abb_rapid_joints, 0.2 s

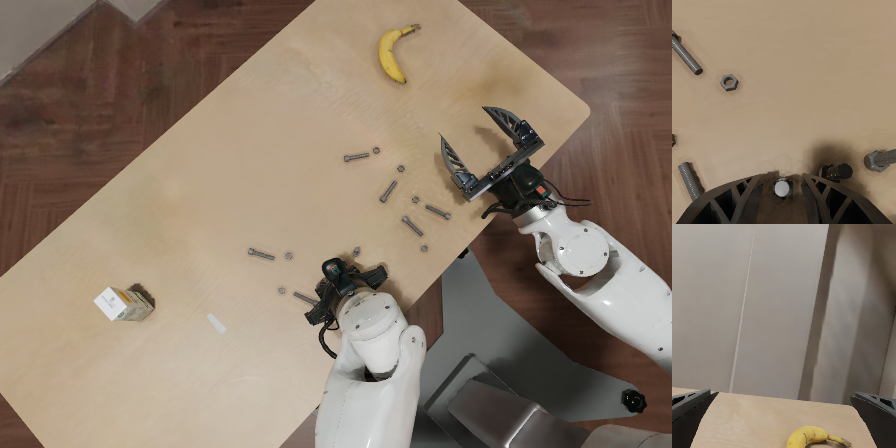R joints -105 -86 90 -105 -7 -5 -8, 504 -234 182, 99 -9 11, -10 -98 16, 79. L joints 35 -53 -8 -96 -107 29 57, 490 83 46, 49 -9 -86, -19 -98 0, 21. Camera 409 138 892, 17 -15 -97, -69 -73 -1
T_ROB_R: MoveAbsJ [-104.9,-86.4,89.9,-105.2,-6.7,-4.9,-8.4], vmax, fine, tool0;
T_ROB_R: g_MoveTo 79.2;
T_ROB_L: MoveAbsJ [34.7,-53.2,-8.3,-95.7,-107.4,29.3,56.6], vmax, fine, tool0;
T_ROB_L: g_MoveTo 21.3;

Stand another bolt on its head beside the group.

T_ROB_L: MoveAbsJ [33.6,-52.9,-9.2,-97.0,-109.3,30.1,58.5], vmax, fine, tool0;
T_ROB_L: g_MoveTo 21.2;
